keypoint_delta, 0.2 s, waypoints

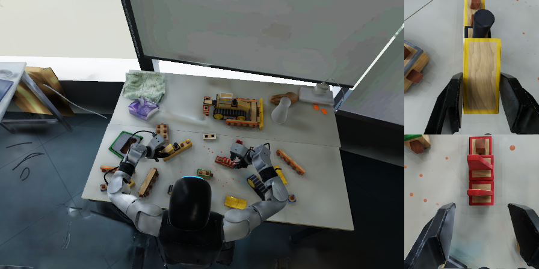R 161 1041 471, -45 87 19, 40 1 92, 51. L -167 1054 526, 65 68 33, 53 -10 -84, 31. Camera 1107, 0 86 51, 100 0 0

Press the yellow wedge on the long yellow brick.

R500500500498500496502500504 L505501492467514535500504482
